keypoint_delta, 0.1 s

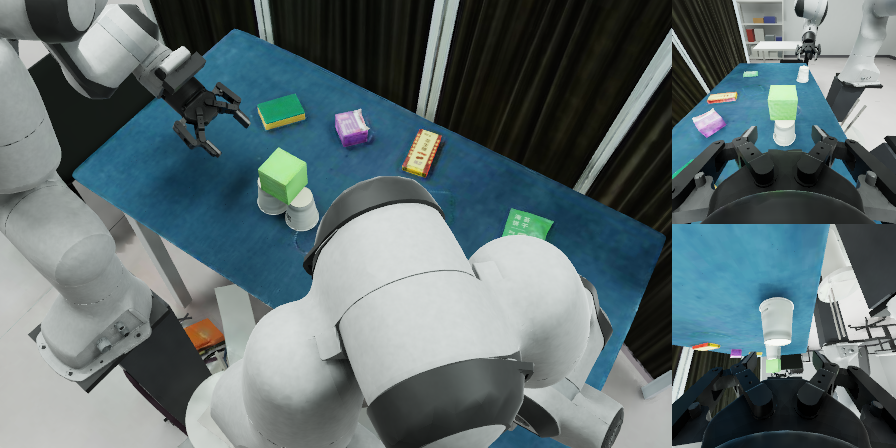R 151 950 347, -62 53 58, -70 -5 -71, 85. L -210 910 757, 72 50 -49, -56 -1 -83, 85. Camera 1062, 0 85 52, 100 0 0

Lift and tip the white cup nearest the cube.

R504498509501487510496496502 L500500500500500500500500500
